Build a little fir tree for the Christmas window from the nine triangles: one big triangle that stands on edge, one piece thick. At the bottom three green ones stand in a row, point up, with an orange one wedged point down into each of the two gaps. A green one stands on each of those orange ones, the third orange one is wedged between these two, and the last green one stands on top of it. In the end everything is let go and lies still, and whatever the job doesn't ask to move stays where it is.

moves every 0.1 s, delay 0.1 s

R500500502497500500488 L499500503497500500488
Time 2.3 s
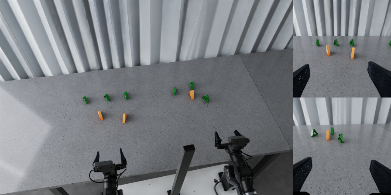C553 R598769406487516598599505512100 L454762377487509599599498513100

R500500503495500499488 L499500506493500499488
R499500508490500498482 L498499513486500498482
R499496511487500498487 L497495519482500497487
R498488516487499497482 L496493526480499496482
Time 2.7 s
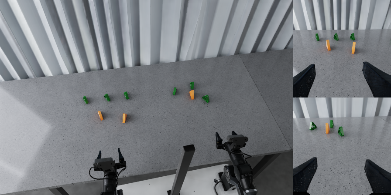C553 R597774408487529595599505512077 L453764380487523596599499513076

R498482519488499497487 L495494530479499495488
R497482522488498496482 L494495534479498494483
R497483524487498495487 L493495536479497494487
R497484526488497495482 L493495540480496494482
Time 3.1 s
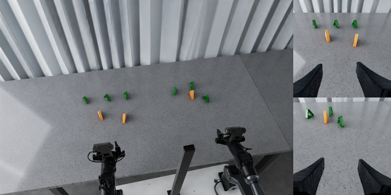C553 R597773413488547588599503512052 L451763391488548587599497515052

R497485527489497495487 L492495542480496494487
R498486522493497496494 L494496533485497496494
R499486523494497497500 L495496532488497496500
R498486525493497497500 L495496534488495497500
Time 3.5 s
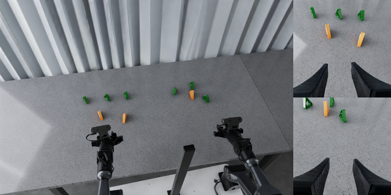C553 R596773419487559580599500516040 L449763403487565575598496520040

R497485527493497497500 L494494539487494497500
R497485530493496497500 L493493540488494498500
R497485532494495496500 L493493539490494498500
R497485533494494496500 L493492538491493499500
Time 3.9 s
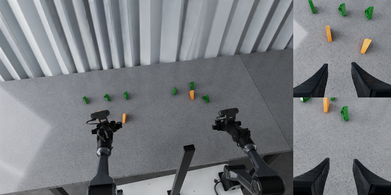C553 R594773428486569571598498521040 L446764418485576563596497526040

R498485523497497498500 L495491523494495499500
R498485524497496499500 L495490523495494500500
R498485527497495499500 L494488527495493501500
R497484532496493499500 L493486534495492501500
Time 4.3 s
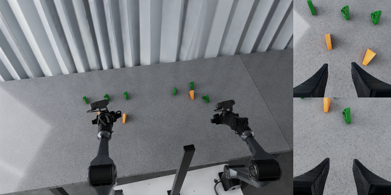C553 R593774436485575564596497526040 L444765430482581555595498532040

R497484523499495500500 L495486520497494501500
R497483523499495500500 L494485519498493501500
R496483527499494500500 L493483524499492502500
R496481531499492500500 L492480530499490502500
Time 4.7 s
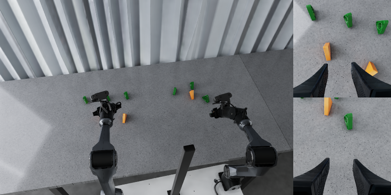C553 R592774445482579559594497533040 L442766441479584550592500539040

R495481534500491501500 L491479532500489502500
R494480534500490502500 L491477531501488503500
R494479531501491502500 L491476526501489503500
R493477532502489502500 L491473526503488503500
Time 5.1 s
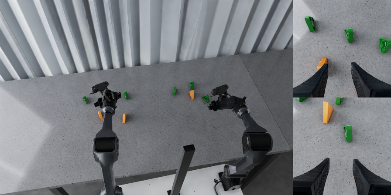C553 R591775456477581554591498542040 L440768456473585545588503548040

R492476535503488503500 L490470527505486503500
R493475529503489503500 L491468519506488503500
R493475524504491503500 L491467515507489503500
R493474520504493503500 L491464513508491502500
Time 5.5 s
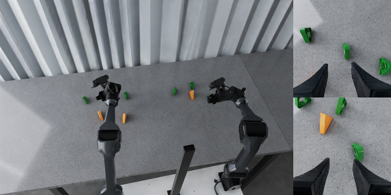C553 R590776468471582550586499551040 L438771468467584544582503557040

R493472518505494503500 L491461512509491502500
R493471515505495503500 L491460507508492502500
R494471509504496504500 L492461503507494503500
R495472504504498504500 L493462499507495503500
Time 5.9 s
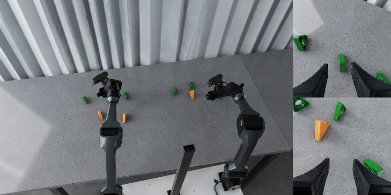C553 R589778474469582548584499555040 L436773476464582545579500562040

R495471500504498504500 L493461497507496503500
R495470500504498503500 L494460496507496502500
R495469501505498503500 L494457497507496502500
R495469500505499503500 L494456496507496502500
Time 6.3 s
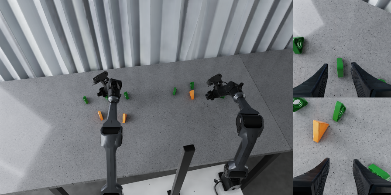C553 R589780475468582548583500555040 L436775478464581546578499562040

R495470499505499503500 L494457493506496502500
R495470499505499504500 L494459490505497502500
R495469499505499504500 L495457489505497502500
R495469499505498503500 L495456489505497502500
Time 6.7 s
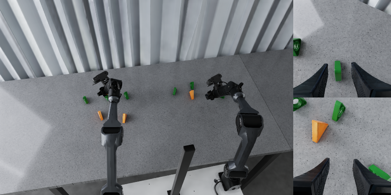C553 R589781475468582547583500555040 L436776480464581546578499563040

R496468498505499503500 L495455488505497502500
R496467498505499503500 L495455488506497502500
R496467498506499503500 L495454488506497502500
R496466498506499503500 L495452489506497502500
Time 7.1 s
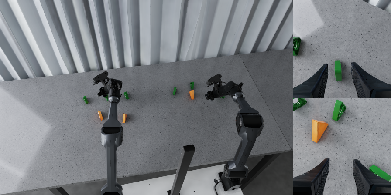C553 R589781475468582547583501555040 L436776479464581545577499563040

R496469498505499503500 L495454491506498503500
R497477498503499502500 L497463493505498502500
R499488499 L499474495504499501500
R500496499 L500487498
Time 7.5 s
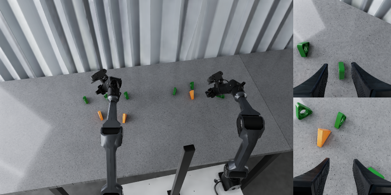C553 R588773475466579550583500556040 L434766477461578548576498565040

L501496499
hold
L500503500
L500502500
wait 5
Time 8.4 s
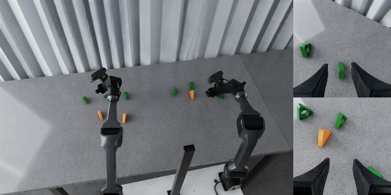C553 R588773475465579550583500556040 L435764477461578549576497565040

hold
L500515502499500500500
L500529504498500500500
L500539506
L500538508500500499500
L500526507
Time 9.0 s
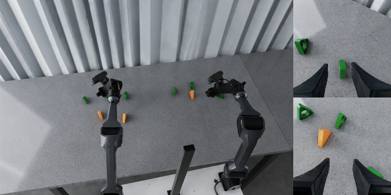C553 R588773475465579550583500556040 L435776477461580546576500565040

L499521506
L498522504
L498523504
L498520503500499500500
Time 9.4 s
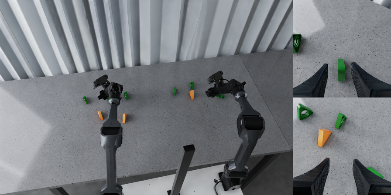C553 R588773475465579550583500556040 L435782478462580547576499565040

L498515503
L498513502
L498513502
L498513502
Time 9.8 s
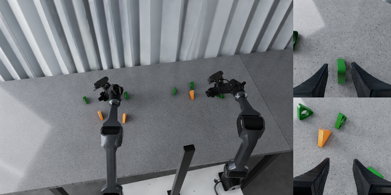C553 R588773475465579550583500556040 L435785478461579547576499565040

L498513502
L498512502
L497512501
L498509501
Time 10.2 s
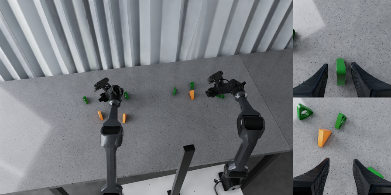C553 R588773475465579550583500556040 L435788479461579547576499565040

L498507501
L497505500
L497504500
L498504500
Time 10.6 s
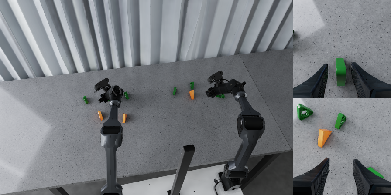C553 R588773475465579550583500556040 L435789479461579547576499565040

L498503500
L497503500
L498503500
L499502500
